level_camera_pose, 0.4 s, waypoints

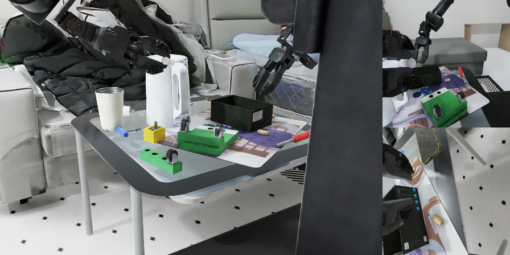R 248 301 1270, -54 84 -8, 29 10 -95, 36. L -73 146 962, 85 38 36, -35 92 -15, 15. Camera 387, 0 33 94, 100 0 0
R562575568446584492529510405036 L482537490585538536465592485015

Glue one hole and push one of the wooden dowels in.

R570578563441580492523507403036 L483536491583544534473585456000
